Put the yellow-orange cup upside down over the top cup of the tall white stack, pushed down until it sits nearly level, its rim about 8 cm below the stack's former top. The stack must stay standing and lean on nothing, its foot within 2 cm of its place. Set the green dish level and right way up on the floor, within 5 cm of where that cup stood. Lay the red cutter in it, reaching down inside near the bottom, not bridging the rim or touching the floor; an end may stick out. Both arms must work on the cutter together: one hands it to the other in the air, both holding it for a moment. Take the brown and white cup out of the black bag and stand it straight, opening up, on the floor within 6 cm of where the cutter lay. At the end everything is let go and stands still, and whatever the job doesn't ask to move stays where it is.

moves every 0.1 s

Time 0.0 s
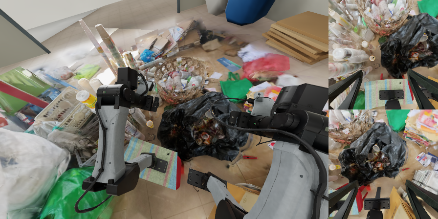C561 R573610285513591540596499471098 L469610316513589544595502468098

R487510508498494502495
R473520516495487504495
R457531525493480506500
R450537530493477508500
R444539531493476509500
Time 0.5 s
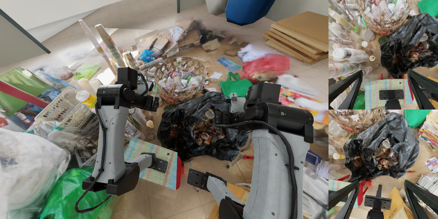C561 R559620292500594533600503491094 L469610316513589544595502468098

R442539530494476509500
R440539529495476509500
R439539527496477509500
R438539525497477509500
R437539523497478509500
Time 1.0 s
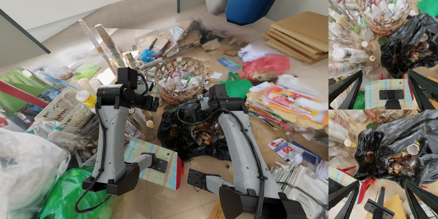C561 R536638304482596523597512523094 L469610316513589544595502468098

R437540521498478508500
R437541520499478508500
R437541518500479508500
R437540516500479508500
R436541514501479508500
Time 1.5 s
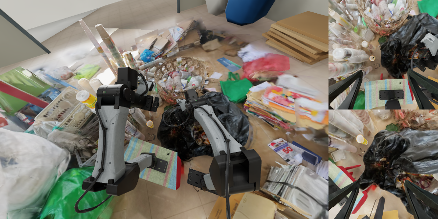C561 R511655314469593518585519549094 L469610316513589544595502468098

R436542513502479508500
R436542511503480508500
R437543510504480507500
R437543508505480507500
R438544508505480507500
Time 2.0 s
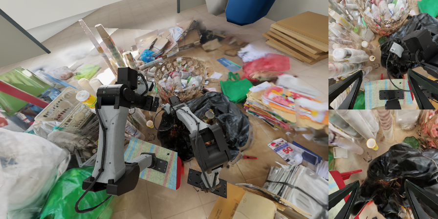C561 R486674320457589515568520571094 L469610316513589544595502468098

R438544508507481507500
R438542511510481507500
R438540512513481508500
R439540512514480508500
R447544508514480507500
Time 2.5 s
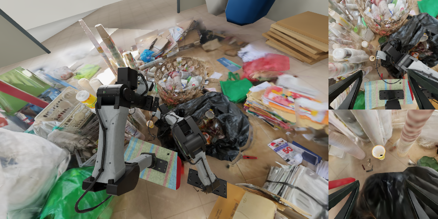C561 R464696324447583517548513587094 L469610316513589544595502468098

R453547506514481507500
R465542503512483506500
R474536501511485505500
R482518501508489504500
R486504502505492503500
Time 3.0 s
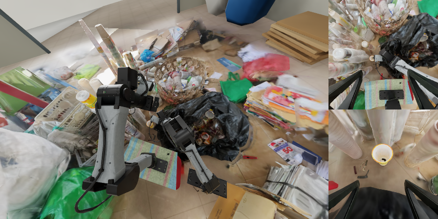C561 R455713324441579518532503595094 L469610316513589544595502468098

R486494503504495503500
R486492504503496504500
R488494502502497503500
R488494502502497503500
R491496501502497503500
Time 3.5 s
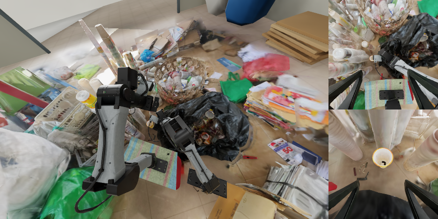C561 R453712325439577518530501596094 L469610316513589544595502468098

R494499500
R498501499
R500502500
hold
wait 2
R491506506
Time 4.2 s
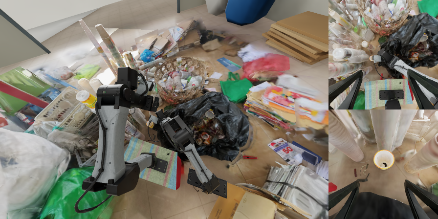C561 R452712325437576517528501596094 L469610316513589544595502468098

R481512512
R474518512
R473522509
R476525508497503498500
R479526508498504498500
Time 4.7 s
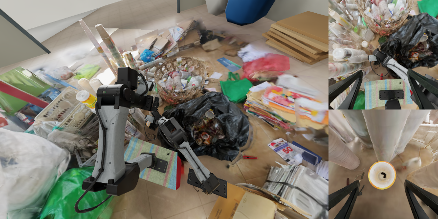C561 R439719330435574517524500597094 L469610316513589544595502468098

R486525507498504498500
R490523504498504497500
R494519503498505497500
R495515504498505497500
R499510503498504498500
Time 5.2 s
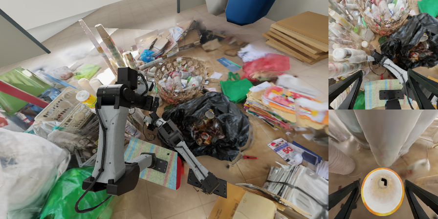C561 R434726331435575516525500597094 L469610316513589544595502468098

R502506503499504498500
R504504502499504498500
R504503502499504498500
R504504502499504498500
R504504502499504498500
R503503501499503498500
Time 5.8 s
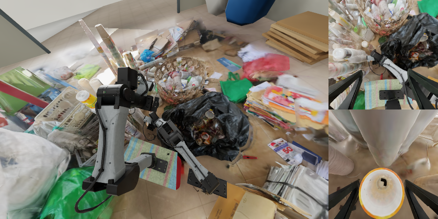C561 R434727331436575517526500596094 L469610316513589544595502468098

R503503500
R502502500
R501502499
R501501499
hold
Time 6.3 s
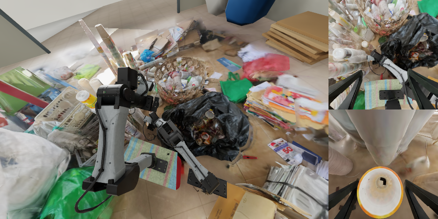C561 R435728332438576518528500596094 L469610316513589544595502468098

hold
hold
hold
R500499500500500500460
R500499500500500500460
R500498500500500500482 L501497500500495494482
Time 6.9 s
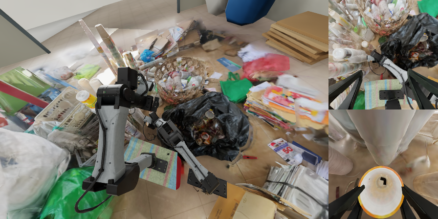C561 R435728332438576518528501596061 L469610316513589544595502469094

R500498500500500500494 L502494500499490489482
R504482499500500501494 L504490500499485482491
R509467498499500502494 L507486500499482477500
R517445497500499505504 L509482499499480473500
R521422501503499510500 L510478499499480472500
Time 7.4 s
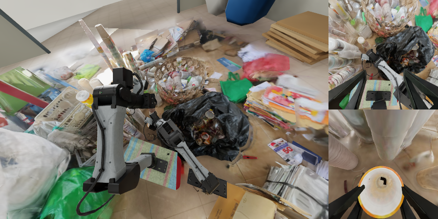C561 R439725327439578514528504596061 L470609316522587544598481489081

R521401509508499517500 L511475499499480471500
R523391514512500521500 L512473498499480470500
R526395509513500523500 L512473498498480470500
R528404501512500522500 L511471497498481470500
R529410495510501522500 L511469497497481470500
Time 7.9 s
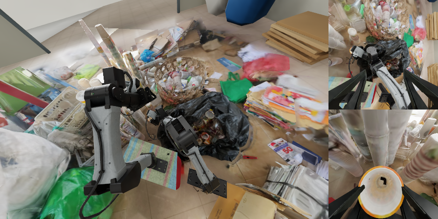C561 R448690331422557528531496595061 L472604316537580548585451517081

R530411493510502522500 L511469496497482470500
R532409492510503523500 L511469495495483469500
R534409491510504523500 L510469494495483469500
R535412489509504522500 L510468494494484470500
R537416488509505522500 L509468493493484470500
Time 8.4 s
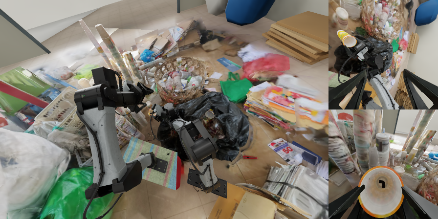C561 R459658331413526541540489591061 L474597316550570551557429541081

R538417486509505522500 L509468493492485471500
R539420484507506521500 L508470493491486471500
R540421483507506522500 L507473493492489474500
R541421482507507522500 L506477495493491478500
R542424481506507523500 L506481496496495485500
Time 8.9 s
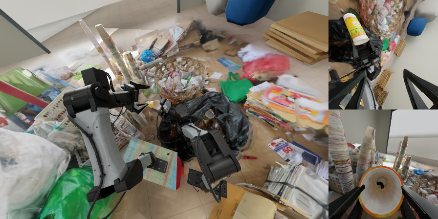C561 R473626327414492550551488585061 L476590314560560553526423558081

R543425480505507523500 L506485497499498490500
R542428480505507524500 L505487498501499494500
R543429480504508525500 L504488499502500496500
R538440483503507522500 L503489499503500497500
R535448485502506520500 L503489499503501498500
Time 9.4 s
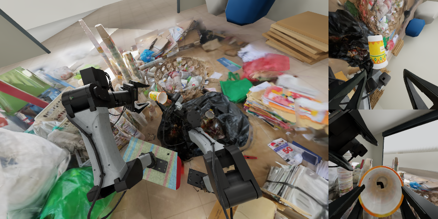C561 R485599320423464553559495581061 L477588314562558553520423560081

R526467490500505514500 L502492498503500498500
R519482493499504509500 L501494499
R514491495499503505500 L500497499
R512492495501503504500 L500498499
R512491495502503503500
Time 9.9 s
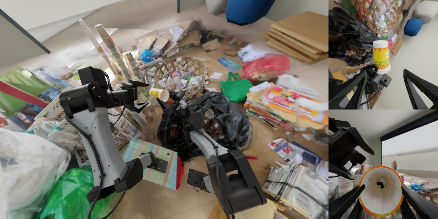C561 R488595320427459555560501580061 L477586314563556553519422560081

R512492495502504503500
R510493496501503502500
R506494496
R503496498
hold
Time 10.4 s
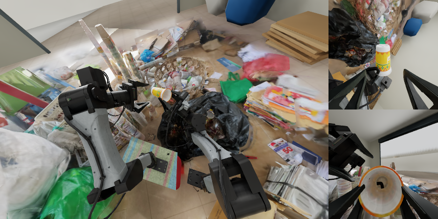C561 R491593319430456556562501578061 L477586313563555554519421558081

hold
hold
L508512509500501502500
L515522517501501503500
L522531518497500502500
L522534517493498501500
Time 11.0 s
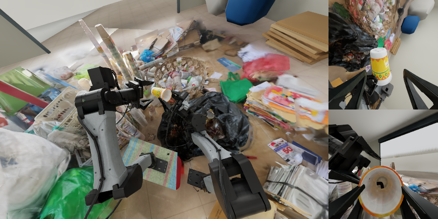C561 R491593319430456556562501578061 L482590320564553556523417551081

L518530515492497501500
L514526513492496501500
L510522510494496501500
L508520509494497501500
L505516505495497501500
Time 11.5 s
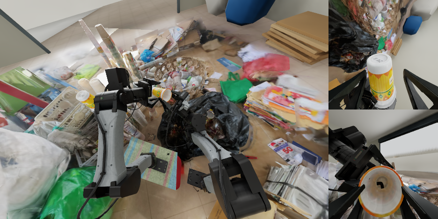C561 R491593319430456556562501578061 L488595324563554555522419554081

L502512503496498501500
L501512501496498502500
L501511500496499502500
L501510500497499502500
L501510500497499502500
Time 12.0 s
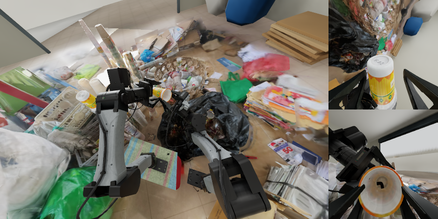C561 R491593319430456556562501578061 L488597325562555555521420556081

L500509500497499501500
L500505500
L500502500
hold
hold
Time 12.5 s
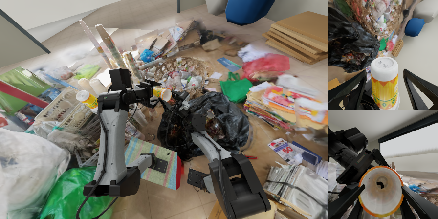C561 R491593319430456556562501578061 L488598325561557555522421558081

hold
L500500500500501500461
L500500500500501500461
L500500500500501500482
L500500500500501500492
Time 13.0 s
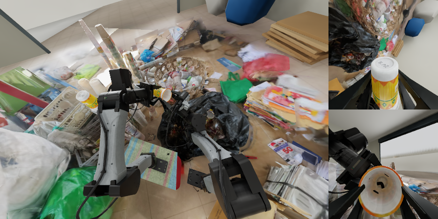C561 R491593319430456556562501578061 L488598325561557555522421558051

L500500500500501500492
L500500500500501500491
R500501500500500500521
R500501499500500500521
R515511489499500499512
R529520479497501498500 L501499501
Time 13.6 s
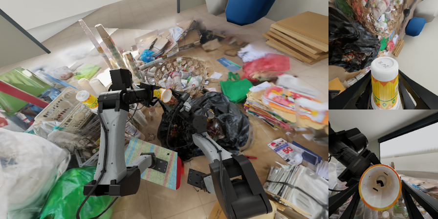C561 R494595317431457558563501577081 L488599325562557554522422558051

R542526483486502496500 L501498501
R546527490475503495500 L500498501
R548524495471504498500 L493494500508498506490
R548520495472505500500 L487489498515497513490
R546520497473506502500 L480484495522496520490
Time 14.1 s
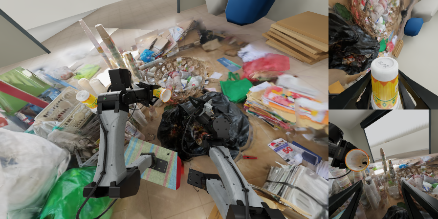C561 R518607315438487578573527562081 L487597325559556558527419552051

R546519498474508503500 L474483492525494525490
R546513497476510504500 L470485493525493529490
R547505497479512503500 L468489495523492531490
R549499494481514502500 L467490495522492533490
R551499493482515500500 L467490494521491534490
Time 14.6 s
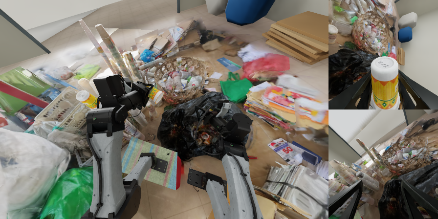C561 R540620312456523587579556525081 L477589322537549579552419526051

R555501489482518497500 L466488493520491535490
R560503487480521495500 L465487492519490535490
R568505481478524493500 L464486492518488536490
R575506478476526490500 L464486491517487536490
R579511474473527489500 L462486490515485536490
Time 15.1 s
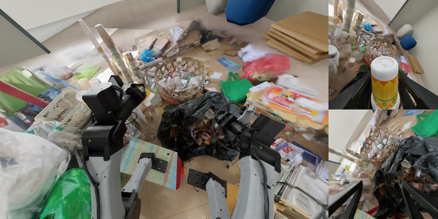C561 R565627301484557580578558474081 L466582319511535593580442513051

R581514470471527487500 L461486488513484536490
R582513464470526486500 L461485487512482536490
R582512460469525486500 L461484486511481536490
R581512455468524486500 L460484484509479535490
R580511452467523486500 L460484483507477535490
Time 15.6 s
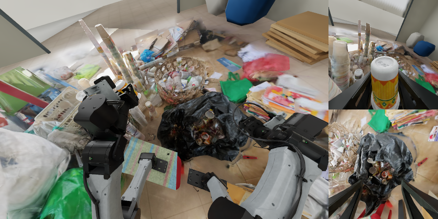C561 R595634285515586549564529429081 L453573314482515597595477521051

R572509454469520487500 L464486483505478531490
R564507458472517488500 L467489483504479527490
R542503473481510491500 L476498489500484518490
R525500486488504494500 L485503493498489510490
R512497495494501496500 L491504496499493505490
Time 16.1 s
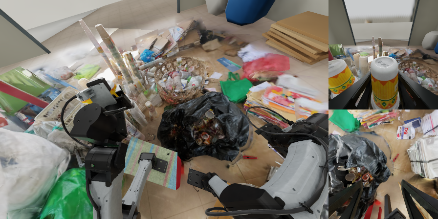C561 R612637273530593521552503414081 L444568310464502593593500536051

R509497499496500497500 L494504497500495502490
R508498501497499498500 L495504497500496501490
R507498502 L496503497500497500490
R505499502 L497502498
R503500501 L498501499
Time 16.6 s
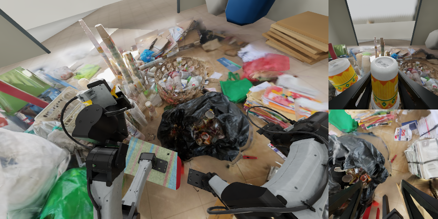C561 R614636273532593519552499414081 L443569309461502592592502539051

hold
hold
hold
hold
L494477498501497500490
L489453497501495500490
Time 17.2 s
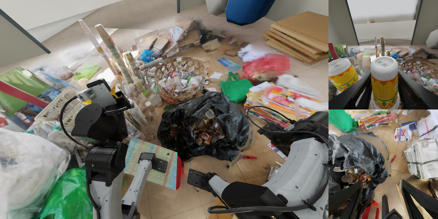C561 R614636273532593518552499415081 L442566309460503591591503540051

L482431495503492501490
L478424491504491501490
L470439487504491502490
L463452486504491502490
L462474487503494502490
